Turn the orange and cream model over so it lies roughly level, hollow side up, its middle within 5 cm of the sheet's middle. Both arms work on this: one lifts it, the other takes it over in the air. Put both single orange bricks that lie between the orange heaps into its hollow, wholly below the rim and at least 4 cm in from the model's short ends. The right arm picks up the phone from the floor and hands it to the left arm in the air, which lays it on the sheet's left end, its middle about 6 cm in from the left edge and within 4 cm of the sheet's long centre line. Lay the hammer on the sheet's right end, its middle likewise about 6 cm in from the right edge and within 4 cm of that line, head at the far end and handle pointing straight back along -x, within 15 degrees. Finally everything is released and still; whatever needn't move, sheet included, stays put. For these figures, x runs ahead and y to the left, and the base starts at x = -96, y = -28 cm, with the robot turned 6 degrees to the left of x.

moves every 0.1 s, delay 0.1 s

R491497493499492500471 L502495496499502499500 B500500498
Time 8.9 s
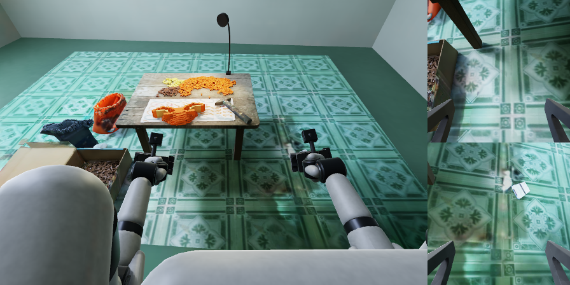C546 R587660383514566574598478501089e577606265 L443662382487566574598520499089e453606265

R482496486497485500471 L503489494499504499500
R480496481495482500484 L503486492499505499500
R479500479494482500500 L503490489498506499500
R479498480496482500500 L503491489498506498500
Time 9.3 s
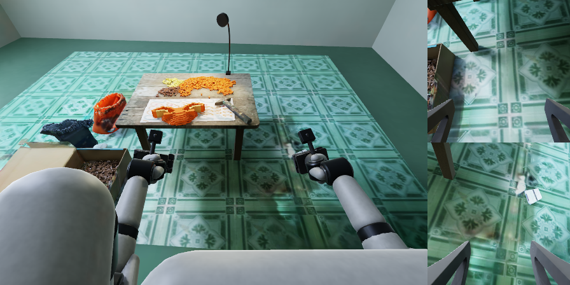C546 R579656378497568573595479523059e584604261 L445656380494567574598517493089e451606262

R479497480496482500500 L503490490498505498500
R479497479495481500500 L502489490498505499500
R479496480495481500500 L502488490498505499500
R480495481496482499500 L501488490498505499500
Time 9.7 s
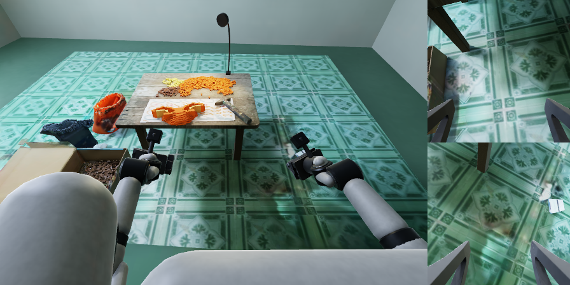C546 R570654371479572566585480548059e593600257 L447652376501569573598514485089e446606258

R478495482497482500500 L502488490498505499500
R477494482496481500500 L502489490498505499500
R479494482496481500500 L502489490498505498500
R480492484497481499500 L502489490498505498500
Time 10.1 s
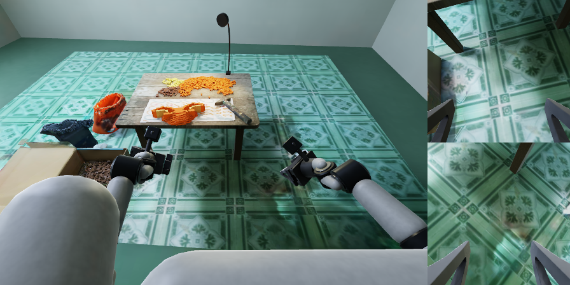C546 R560653363462575554569484570059e600594256 L448647372508570571597511478089e442605255

R481492484497482499500 L503489490498505499500
R480492484497482499500 L504489490498505499500
R480492484497482499500 L503488490498505499500
R480492484497481500500 L502488490498505499500
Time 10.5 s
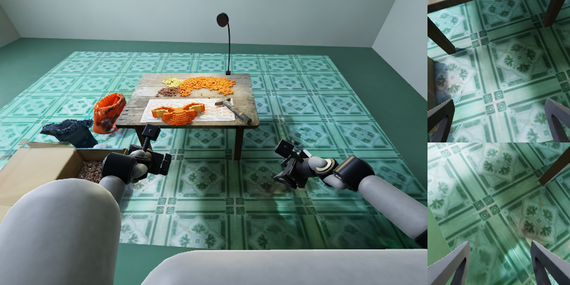C546 R551650356450577539549488586059e605588258 L450642368515571569595508471089e438603252

R480491484497481500500 L502488490498505498500
R481492484497482499500 L503489490498505498500
R480492484497482499500 L503489490498505499500
R480491484497482500500 L504489490498506499500
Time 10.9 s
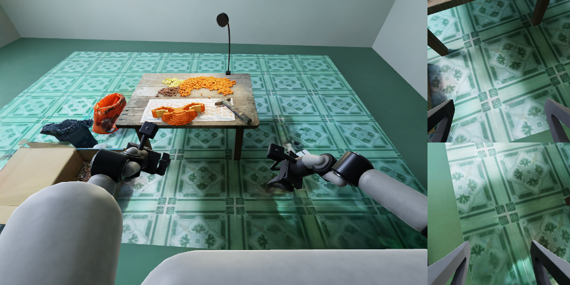C546 R541647349441578521524492597059e607583261 L452637365522572566593505464089e435601250

R481491485497482500500 L503488490499506499500
R484493486498483499500 L503489491499505499500
R486495489498486499500 L503492492498504499500
R489497491498489499500 L502494493498503499500
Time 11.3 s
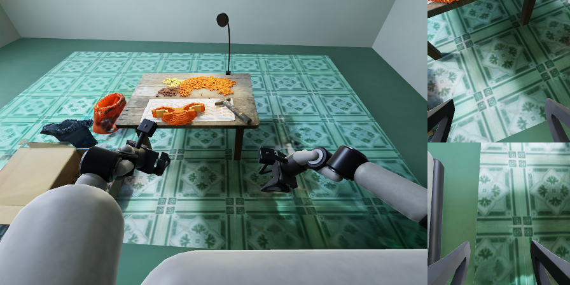C546 R534644343438579504500495600059e607581264 L453633361528572563591502458089e432599248

R494499496498494500500 L500496496
R496499497499495500500 L500497497499501500500
R496500495498495499500 L501497496499502499500
R493499494498494499500 L501495497e492493500
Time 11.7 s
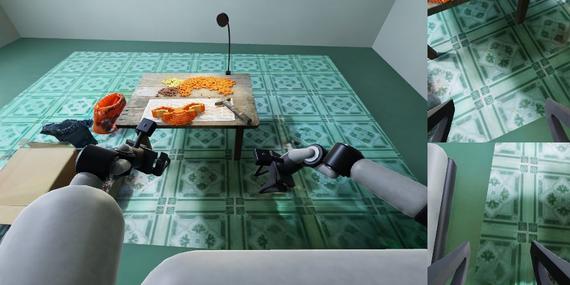C546 R531643341438579497491497600059e607580267 L454631360530572562590501456089e430598247

R494499496499495500500 L501496497499502500500e491492500
R496499497499495500500 L499496498
R496500496499495499500 L500494499
R495499496499496499500 L501495499500502500500
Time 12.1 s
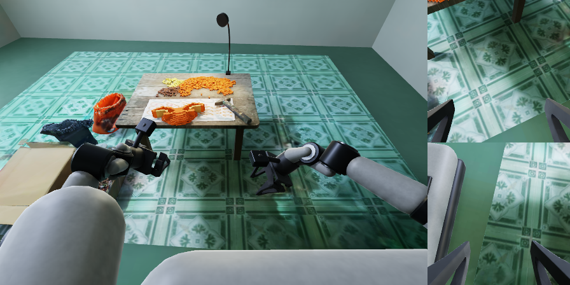C546 R528642339439579492484498599059e606580268 L454630359531572561589500454089e428597247

R497499498 L500498498
R500500499
hold
hold
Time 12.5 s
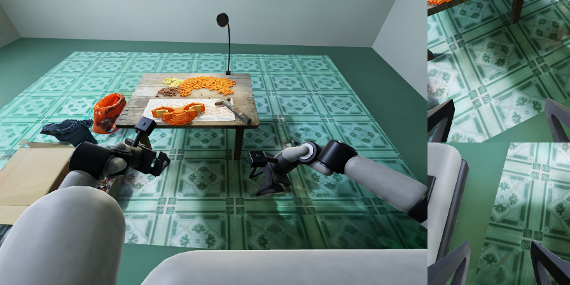C546 R528641338439579490482499598059e605580269 L454629358532573560588500453089e428596248

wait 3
B504502500
B509503500
B514505500
B517506500
B518507500
B518507500
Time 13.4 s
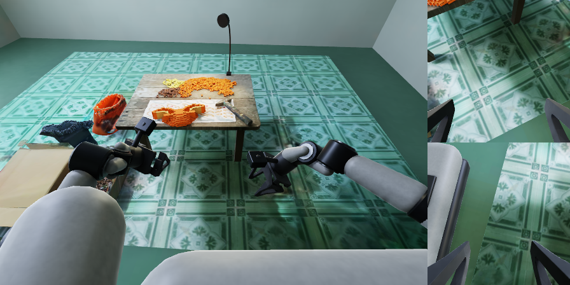C546 R530639338439579489481499598059e609578269 L456627357531573561589500454089e431593245

B518507500
B518507500
B518507500
B519507500
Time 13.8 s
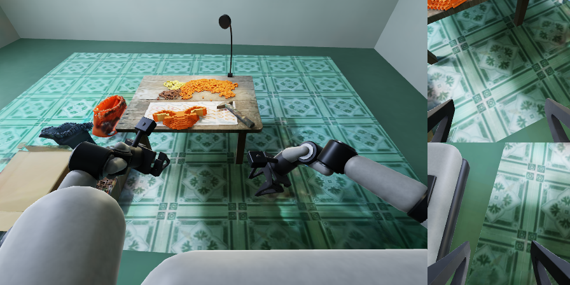C546 R528639339439579490482499598059e606578269 L454627358532573560588500453089e428594247

B519507501
B519507501
B518507500
B518507500
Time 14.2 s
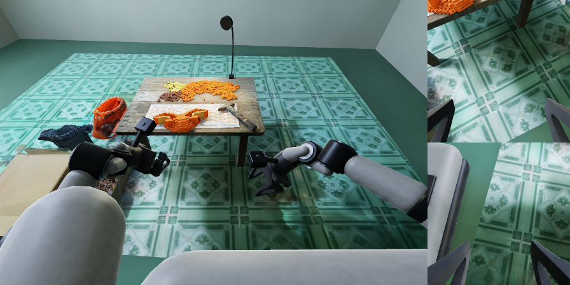C546 R526638340439579489480499598059e605576272 L452626359531573561589500455089e428592247

B518507500
B518507500
B518507500
B518507500
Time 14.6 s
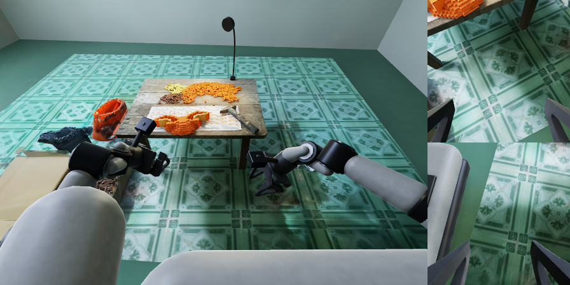C546 R529639341439579490482499598059e607578271 L456627361532573560588500453089e429593249

B518507501
B519507501
B519507500
B519508500
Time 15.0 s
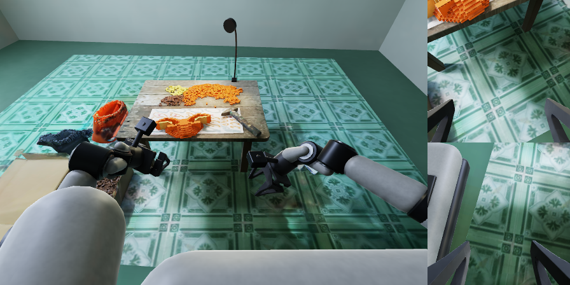C545 R524638338439579490482499598059e602576268 L450626358532573560588500453089e424592246

B518508500
B518507500
B518507501
B518507501
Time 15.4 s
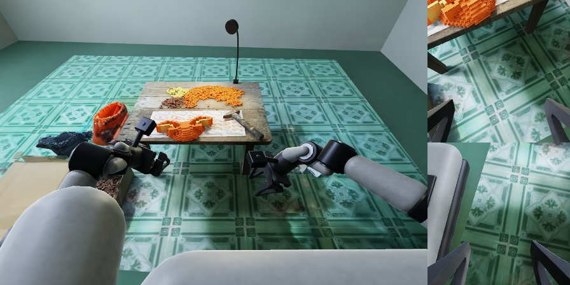C545 R526637340439579490482499598059e605576271 L453625360532573561589500453089e427592248

B518507500
B518507500
B519507500
B519507501
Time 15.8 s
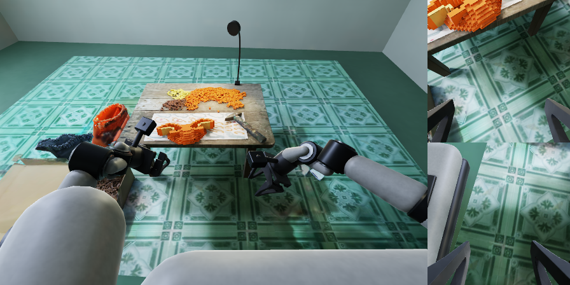C545 R527638338439579490483499599059e604576268 L454625359533573560588500452089e426592248

B519507501
B518507501
B518507500
B518507500
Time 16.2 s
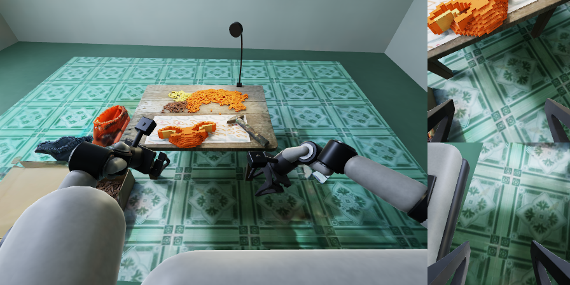C545 R530635340439579490482499598059e608574271 L456623360532573560588500453089e430590249

B518507500
B518507500
B518507501
B518507501
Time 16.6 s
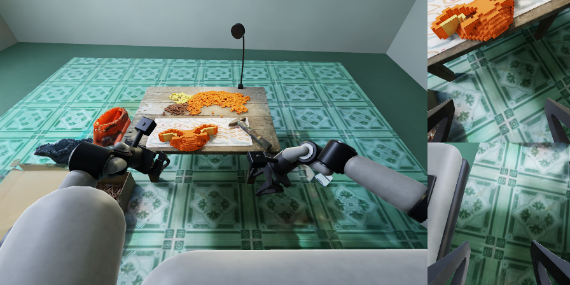C546 R528644337439579490483499598059e606582267 L454631357533573560588500453089e428598246

B519507500
B519507500
B519507500
B518507500
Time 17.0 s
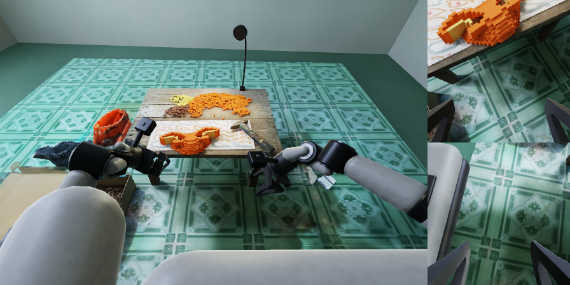C545 R524640338439579490482499598059e602578269 L450627358532573560588500453089e424594247

B518507501
B518507501
B518507500
B518507500
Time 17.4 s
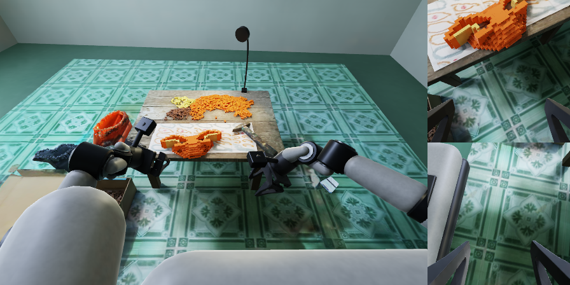C546 R526640339439579490482499598059e604578270 L452628358532573561589500454089e427594247

B519508501
B519508501
B519507500
B519507500
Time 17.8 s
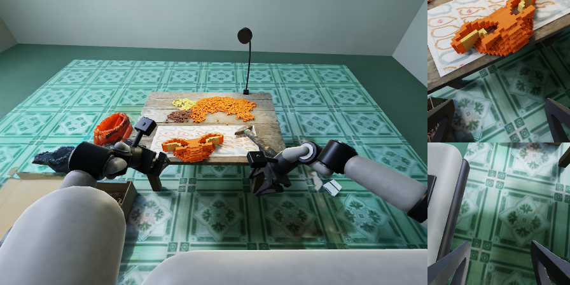C546 R526639339439579490482499598059e604577270 L452626359532573561589500453089e426593247

B518507500
B518507500
B518507501
B518507501
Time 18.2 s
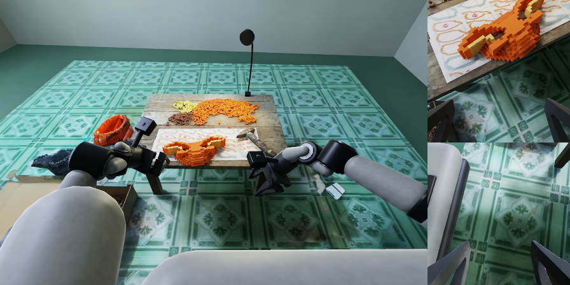C545 R528639339439579490482499598059e606577269 L455626359533573560588500453089e428593248

B518507500
B518507500
B518507500
B518507500
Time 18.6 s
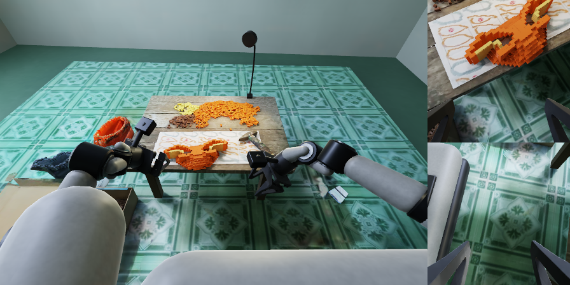C546 R527640338439579490482499598059e605578269 L453628358532573560588500453089e427594247

B518507501
B519507501
B519507500
B519507500
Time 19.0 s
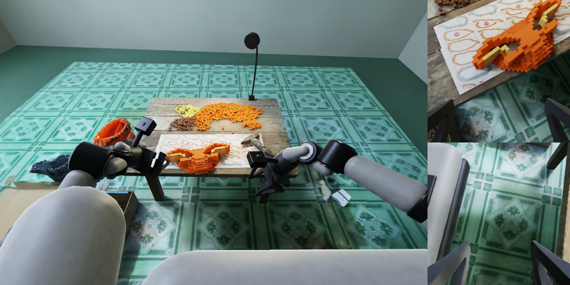C545 R525636343439579490483499598059e603574273 L452623363533573560588500453089e425590252

B518507501
B518507500
B518507500
B518507501
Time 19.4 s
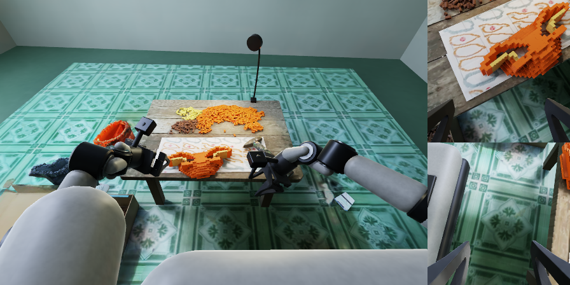C545 R528637338439579489481499598059e607576269 L455625358532573561589500454089e429592246

B518507501
B519507500
B519507500
B519507500
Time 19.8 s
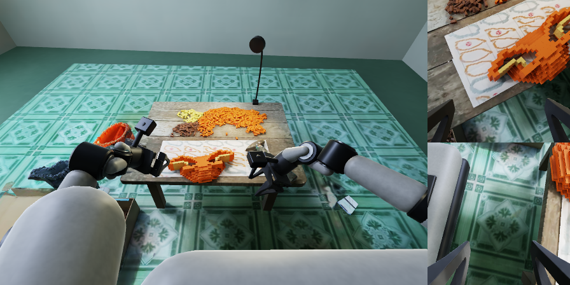C545 R528638339439579490482499598059e606576270 L455625360532573560588500453089e428592248

B518508500
B518508501
B518507501
B518507500
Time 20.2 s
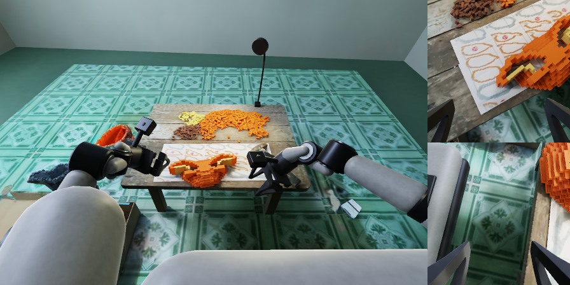C545 R522641342439579490482499598059e601579272 L449628362532573560588500453089e423595250

B519507500
B519507501
B519507501
B518507500
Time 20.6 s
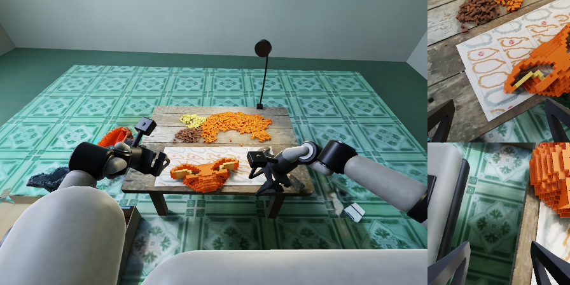C546 R525634338439579490482499598059e603572268 L451622357532573561589500454089e426588246

B518507500
B518507500
B518507501
B518507501
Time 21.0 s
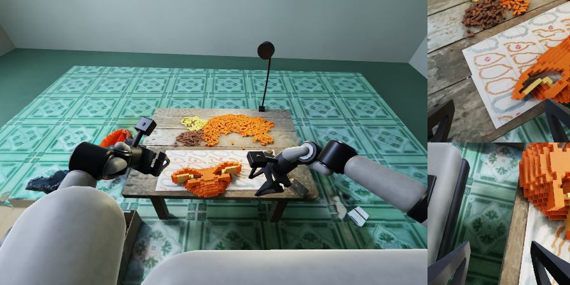C545 R527633340439579490482499598059e605571270 L453621360532573560588500453089e427587248

B518507500
B518507500
B519507500
B519507500
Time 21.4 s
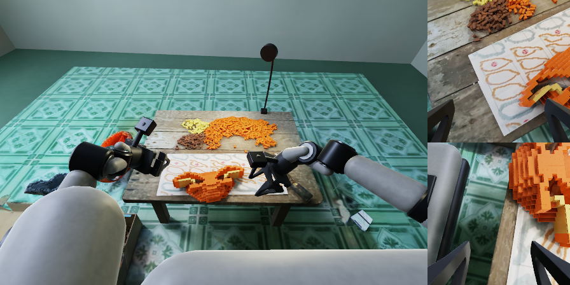C546 R523638341439579489481499598059e602576273 L449626360531573561589500454089e424592248

B519507501
B518507501
B518507501
B518507500
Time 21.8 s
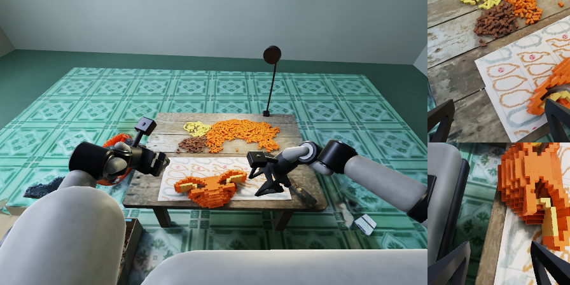C545 R530640338439579489481499598059e609579270 L456628357532573561589500454089e431595246

B518507500
B518507500
B518507500
B519507501
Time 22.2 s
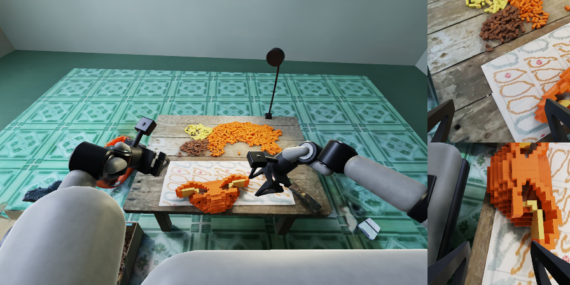C545 R527638341439579490482499598059e605577271 L453626361532573560588500453089e427593249

B519507500
B519507500
B518507501
B518507501
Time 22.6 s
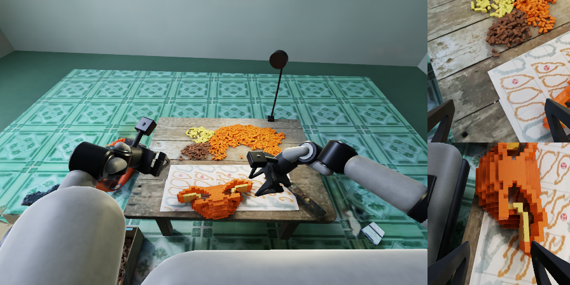C545 R533641339439579490482499598059e611579269 L459629359532573560588500453089e433595247

B518507500
B518507500
B519508500
B519508500
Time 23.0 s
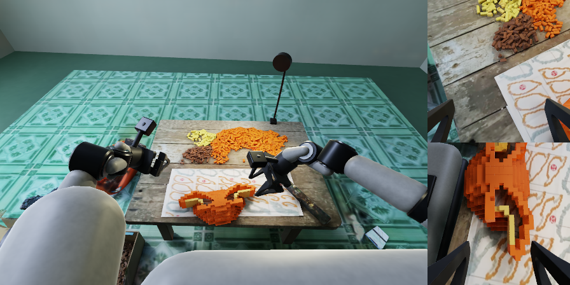C547 R530640336439579489481499598059e608578267 L456627356532573561589500454089e430594244

B519507501
B518507501
B518507501
B518507500
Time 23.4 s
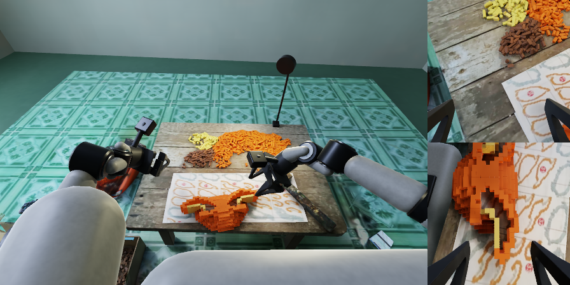C546 R525640342439579490482499598059e603578272 L451628362532573560588500453089e425594250

B514505500
B509504500
B505502500
hold
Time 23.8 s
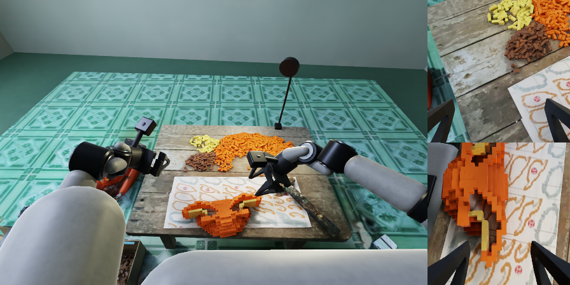C546 R525638337439579489481499598059e604577268 L451626356531573561589500454089e427593245

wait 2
R503514496
R505524493
R505528491
R501519493
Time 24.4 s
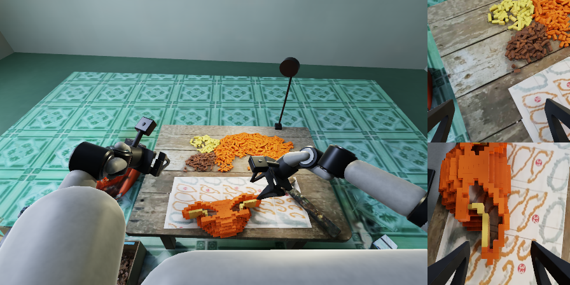C546 R530646335440579489481499598059e606579267 L454626357532573561589500453089e428593245

R498514497
R498513500
R498513500
R498511499
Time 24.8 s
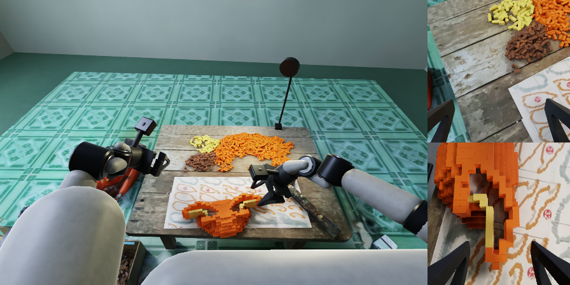C546 R530651335440579489481499598059e604581266 L454626357532573561589500453089e428593245

R497507500
R498507500
R498508500
R498509499
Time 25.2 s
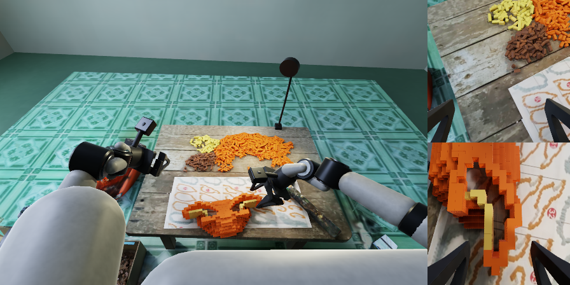C546 R530654335440579489481499598059e603582266 L454626357532573561589500453089e428593245

R498507499
R498504500499500501460
R498502500500500501460
R498500500500500501465
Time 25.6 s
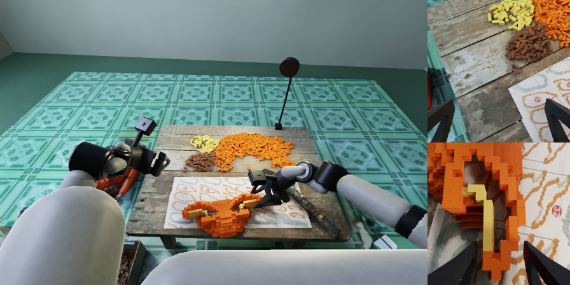C546 R530656335440579489481500598027e602583266 L454626357532573561589500453089e428593245

R498499500500500500483
R498499500500500500483
R498499500500500501483
R498500499
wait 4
R499484499499500500490 L494499499504504502470
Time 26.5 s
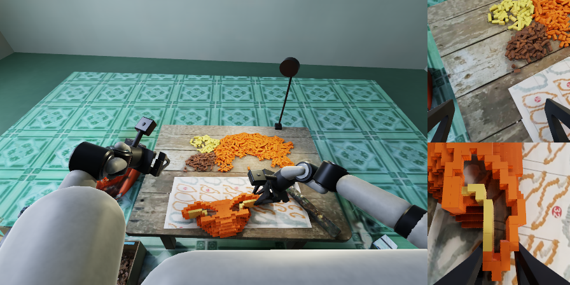C546 R530656335440579489481500598027e603583266 L454626357532573561589500453089e428593244

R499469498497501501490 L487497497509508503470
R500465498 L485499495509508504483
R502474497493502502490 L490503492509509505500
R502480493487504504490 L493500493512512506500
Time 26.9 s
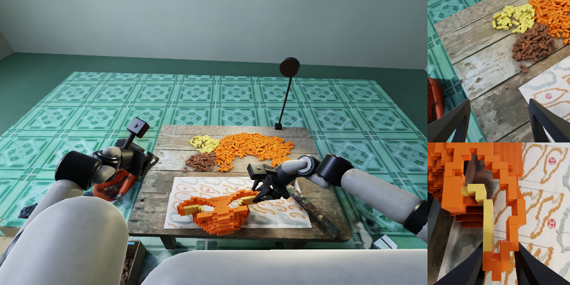C546 R528646332437576484483506598027e605580266 L449624356536566566582511444058e425590238

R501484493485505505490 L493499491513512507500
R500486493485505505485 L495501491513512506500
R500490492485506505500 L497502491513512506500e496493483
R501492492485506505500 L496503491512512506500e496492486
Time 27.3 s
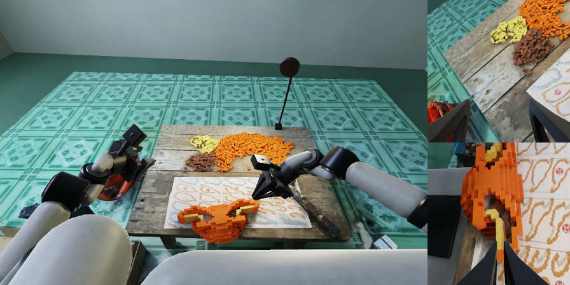C546 R527640328429566474489526596008e606579266 L449621354544554572569530435058e424589230

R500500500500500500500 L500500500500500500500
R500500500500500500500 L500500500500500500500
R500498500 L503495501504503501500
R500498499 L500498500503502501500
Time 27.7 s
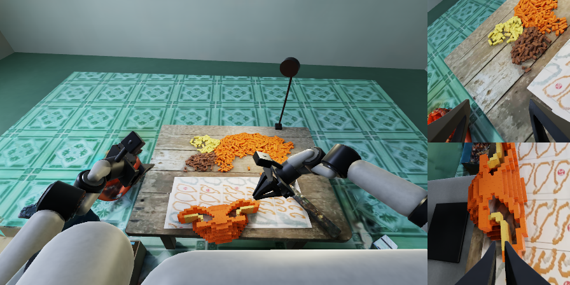C546 R527639328428563472490530595008e606579266 L449620353547551573565535433058e423587229

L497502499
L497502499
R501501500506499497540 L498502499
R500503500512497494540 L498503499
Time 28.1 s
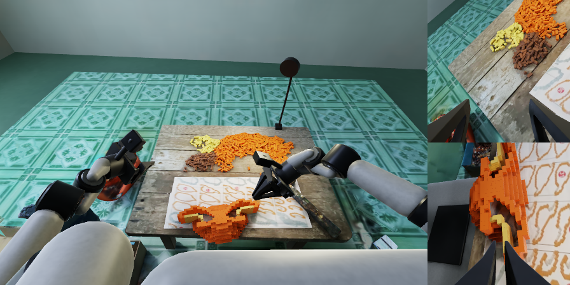C546 R527639328428564473490529595023e606578266 L449620353546551573565536433058e423587228

R501503502516496493538 L498502500
R500503500515496494518 L499502500
R501503501515497493507
R501503501516497493500
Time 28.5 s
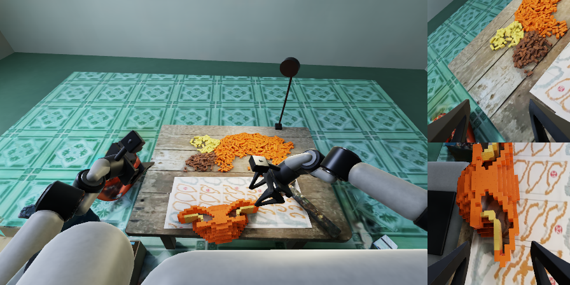C546 R527640329436576485487508599059e608577265 L449621353546551573565536433058e423587228

R500502500510498496500
R501501499503499499500
hold
R502500501
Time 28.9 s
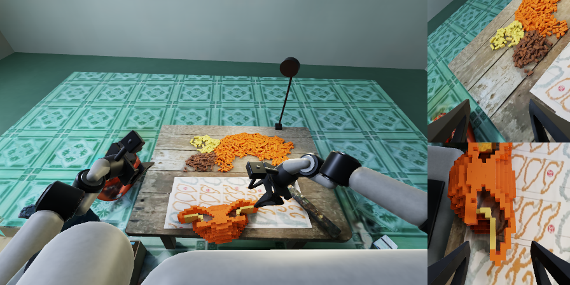C546 R526640329439578490485500599059e609576263 L448621353546551573565536433058e423587228

R502501501
R502500501
hold
hold
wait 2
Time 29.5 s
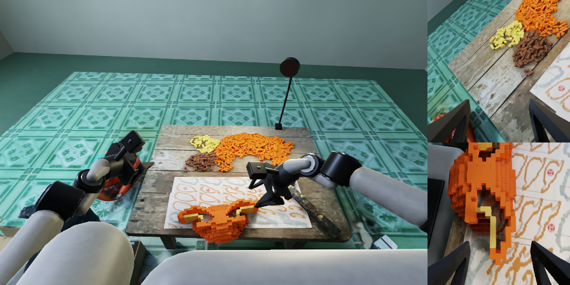C546 R527641329439579490485500599059e609577263 L448621353546551573565536433058e423587228

R500512500
R499522499
R499526497499500499500
R496517496
R497511500
